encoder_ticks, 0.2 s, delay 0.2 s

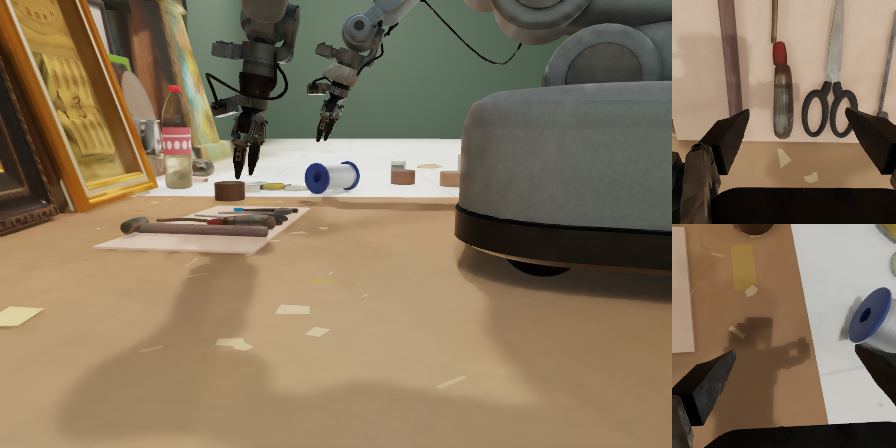R joints 8 21 -83 89 98 -25 13, 457 -410 156, 34 5 -94, 14 -99 0, 101. L joints 11 -71 58 -77 -130 13 -69, 461 28 109, 16 4 -99, 18 -98 -1, 83. Camera -32 979 215, 30 -93 -19, -95 -31 0
2134,2287,1101,3059,3163,1763,2199,101,2174,1246,2708,1176,567,2196,1265,83

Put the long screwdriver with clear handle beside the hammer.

2134,2287,1101,3059,3163,1763,2199,101,2164,1247,2745,1017,694,2043,1177,101
